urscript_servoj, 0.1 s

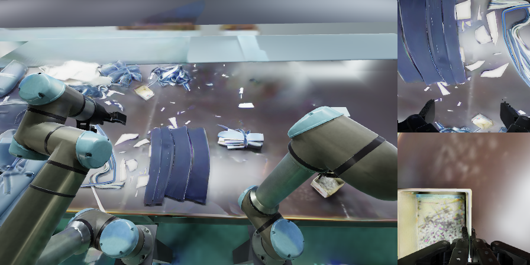R joints 30 -77 122 -135 -98 0, 321 -660 53, -11 -7 -99, 85 51 -13, 3. L joints 73 -127 112 -105 -83 -14, 372 360 435, 50 -2 -87, 1 100 -2, 88. Camera -93 1 915, 65 2 -76, 1 -100 -2
servoj([0.5304, -1.3488, 2.1232, -2.3572, -1.7143, 0.0016]) # right
rq_move(245) # right
servoj([1.2728, -2.2189, 1.9611, -1.8258, -1.4515, -0.2474]) # left
rq_move(0) # left

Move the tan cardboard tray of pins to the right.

servoj([0.5309, -1.3163, 2.1364, -2.4013, -1.7154, 0.0020]) # right
rq_move(254) # right
